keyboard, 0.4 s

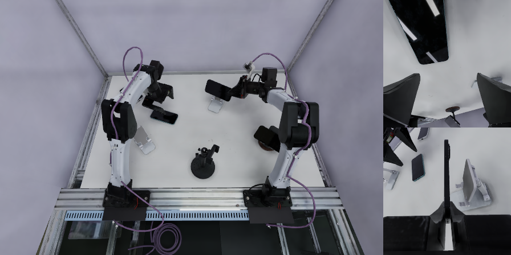R 175 705 612, -87 26 42, 49 46 74, 7. L -146 756 578, 7 99 14, 40 -15 90, 90. Camera 847, -2 87 50, 100 2 0

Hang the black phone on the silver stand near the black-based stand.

R> f1 w7 i1 q2 x7 L> a16 f9 w4 k2 q2 l1
